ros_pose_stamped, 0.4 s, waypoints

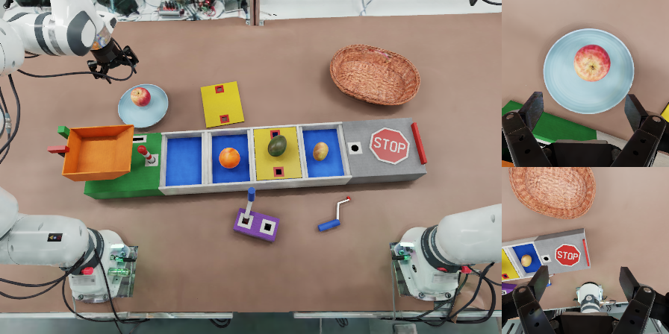R 529 -562 483, -11 0 -99, -12 -99 1, 85. L 575 471 176, -2 0 -100, 46 -89 0, 85. Camera -80 9 1036, 34 2 -94, -1 -100 -2
right_pose: {position: {x: 0.5285, y: -0.5620, z: 0.4833}, orientation: {x: 0.996, y: -0.062, z: -0.057, w: 0.002}}
right_gripper: {position: 0.0846}
left_pose: {position: {x: 0.5753, y: 0.4706, z: 0.1756}, orientation: {x: -0.972, y: -0.236, z: 0.008, w: 0.000}}
left_gripper: {position: 0.0851}

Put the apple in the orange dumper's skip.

right_gripper: {position: 0.0854}
left_pose: {position: {x: 0.5822, y: 0.4633, z: 0.1436}, orientation: {x: -0.967, y: -0.256, z: 0.003, w: 0.002}}
